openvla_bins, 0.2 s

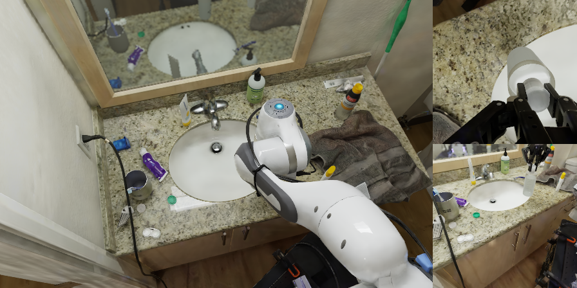R 149 74 1083, 1 47 88, -99 -9 6, 26. Camera 1172, 0 -45 -89

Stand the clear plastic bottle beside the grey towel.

167 111 135 128 134 142 15
